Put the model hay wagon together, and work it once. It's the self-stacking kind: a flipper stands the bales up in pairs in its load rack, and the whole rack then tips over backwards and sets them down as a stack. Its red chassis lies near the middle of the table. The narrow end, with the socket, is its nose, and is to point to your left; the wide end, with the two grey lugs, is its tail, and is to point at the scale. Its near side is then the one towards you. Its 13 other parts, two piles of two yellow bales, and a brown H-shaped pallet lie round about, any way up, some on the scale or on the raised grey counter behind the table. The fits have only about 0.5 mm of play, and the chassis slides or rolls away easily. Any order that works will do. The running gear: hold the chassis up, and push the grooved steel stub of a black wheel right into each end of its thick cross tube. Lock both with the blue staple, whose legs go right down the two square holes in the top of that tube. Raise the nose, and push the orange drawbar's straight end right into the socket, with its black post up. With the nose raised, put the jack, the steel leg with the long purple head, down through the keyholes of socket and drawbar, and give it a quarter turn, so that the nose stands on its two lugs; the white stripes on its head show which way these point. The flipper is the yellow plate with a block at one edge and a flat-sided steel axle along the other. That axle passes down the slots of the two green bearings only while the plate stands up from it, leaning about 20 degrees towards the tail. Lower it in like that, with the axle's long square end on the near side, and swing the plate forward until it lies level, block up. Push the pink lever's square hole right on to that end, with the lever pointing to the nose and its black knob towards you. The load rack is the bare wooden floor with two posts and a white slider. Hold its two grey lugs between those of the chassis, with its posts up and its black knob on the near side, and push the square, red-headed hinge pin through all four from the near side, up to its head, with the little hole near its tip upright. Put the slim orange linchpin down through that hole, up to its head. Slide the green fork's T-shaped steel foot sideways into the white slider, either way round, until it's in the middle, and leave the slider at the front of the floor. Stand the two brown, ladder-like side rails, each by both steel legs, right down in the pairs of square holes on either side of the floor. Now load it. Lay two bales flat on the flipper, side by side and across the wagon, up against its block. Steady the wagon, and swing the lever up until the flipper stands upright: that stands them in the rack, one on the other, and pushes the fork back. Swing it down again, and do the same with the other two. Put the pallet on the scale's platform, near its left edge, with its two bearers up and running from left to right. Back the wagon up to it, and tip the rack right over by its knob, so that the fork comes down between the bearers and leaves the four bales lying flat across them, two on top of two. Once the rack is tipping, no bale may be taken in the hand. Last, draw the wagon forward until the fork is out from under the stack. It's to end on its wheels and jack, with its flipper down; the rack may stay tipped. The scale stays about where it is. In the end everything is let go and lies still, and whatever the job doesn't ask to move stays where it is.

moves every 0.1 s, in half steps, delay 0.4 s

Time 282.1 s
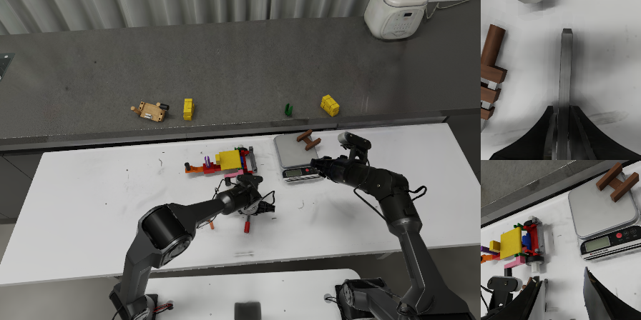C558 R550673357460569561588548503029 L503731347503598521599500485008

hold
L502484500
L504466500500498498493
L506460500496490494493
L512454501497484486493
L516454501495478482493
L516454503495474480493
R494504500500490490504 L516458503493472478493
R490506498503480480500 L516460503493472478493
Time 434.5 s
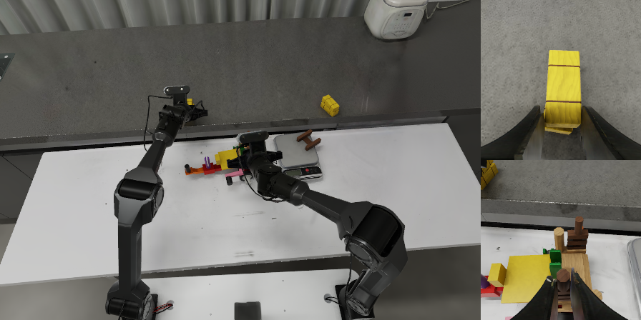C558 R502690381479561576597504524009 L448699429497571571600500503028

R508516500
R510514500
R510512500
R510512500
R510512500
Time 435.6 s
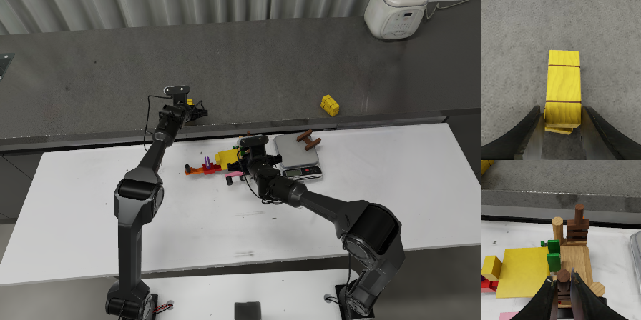C558 R502694381479562576597504524009 L448699429497571571600500503028

hold
R500502500
hold
R500502500
R502502500
R502502500
hold
R500504498
R500506500
R500506500
R498508498
R498508498
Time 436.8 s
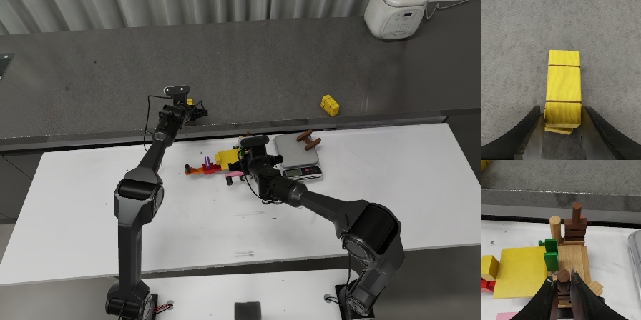C558 R503695381479562576597504524009 L448699429497571571600500503028

R498510500
R498510498
R498510498
R498510498
R498510498
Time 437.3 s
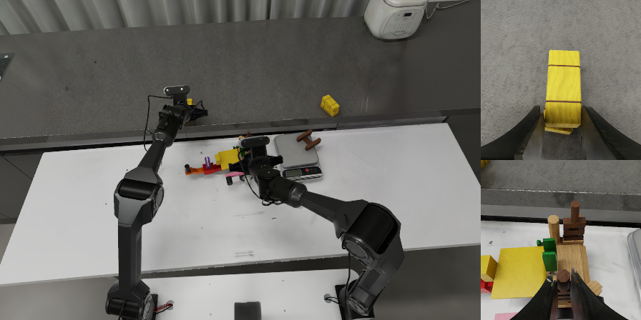C558 R503696381480562576597504523009 L448699429497571571600500503028

R498510498
R498510498
R498508498
R498508498
R498508498
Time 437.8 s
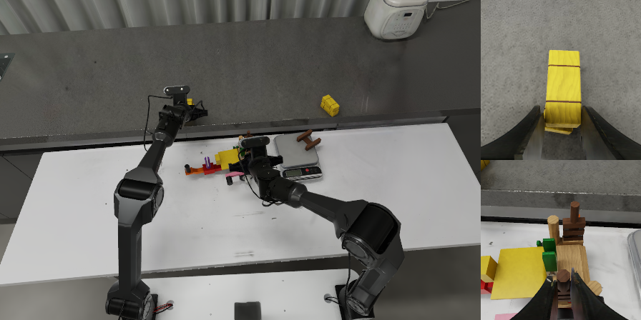C558 R503696381479561576597504524009 L448699429497571571600500503028

R498508498
R498508498
R498506498
R498506498
R498506498
R500506498
R498506498
R500506498
R500504500
R500504500
R502492502
R502482502
R502484502
R502484502502500502514
R502484502502500502513
R500486502502500502509
R502486502
R500488502
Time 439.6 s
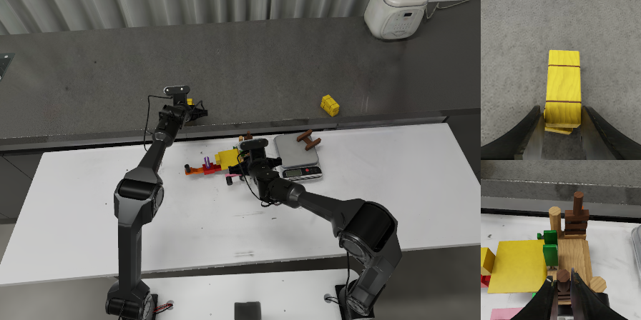C558 R503699381479563575597503524011 L448699429497571571600500503028

R500492502
R500494502
R500496502
R500498502
hold
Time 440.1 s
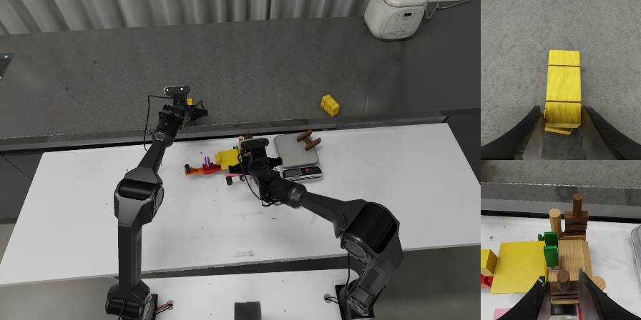C558 R503698380479563575597504524021 L448699429497571571600500503028

hold
R500484492
R501470480
R507456474
R515452473
R532456492496506494500 L504484498
R550462510494508492500 L508468496
R559472525490508490500 L525460485498500500500
R566482533488508489500 L537454474498498500500
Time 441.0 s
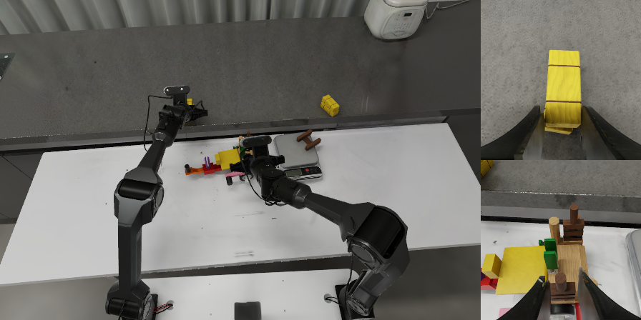C558 R505690378478561576597505524021 L448699429497571571600500503028

R558490533486504489500 L556460457498496498500
R551496532486500491500 L567458445498494498500
R535500524488498493500 L556462453500494498500
R527504523490496496500 L551476448498492498500
R523506523490494498500 L549488440498492500500
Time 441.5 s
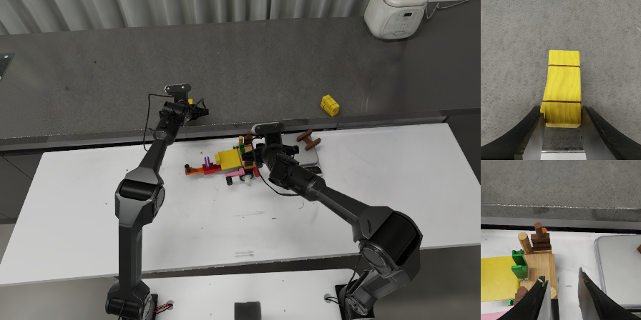C558 R517683383488567573599499517021 L452696425496574567600501505028

R523506527490494500500 L551494432496490502500
R523510531490492500500 L553496428498490502500
R521510531492492500500 L550498426500490502500
R520510533492492502500 L543502428500488504500
R520508535494490504500 L539508428502488504500
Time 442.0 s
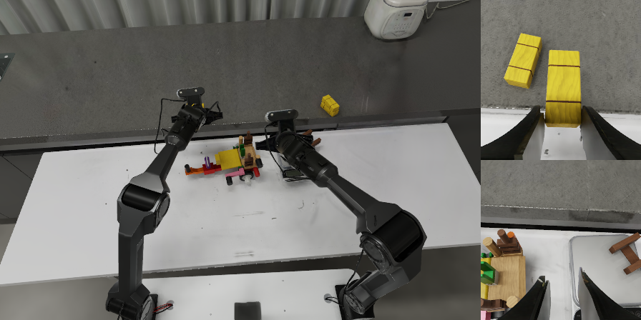C558 R527681388491573568599496517021 L464692414494575565600499509028

R522508537494490504500 L536514426502488506500
R516508535496490506500 L527516433502490506500
R518506539496488506500 L525520435504490508500
R522506545498488508500 L523526433506490508500
R516504541500490508500 L515522445506492510500
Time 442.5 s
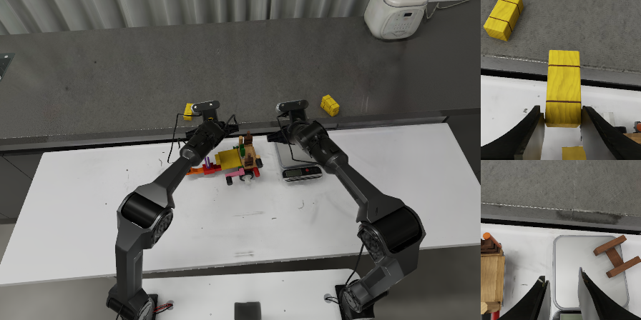C558 R535681393490578562598496521021 L476693399491576565599499516028

R520504545502488510500 L514526451508494508500
R526502551501486512500 L512530455510494508500
R537500560505484514500 L508536462508496508500
R543500564507484514500 L503540470506496510500
R545500566511484515529 L493528484503498512500
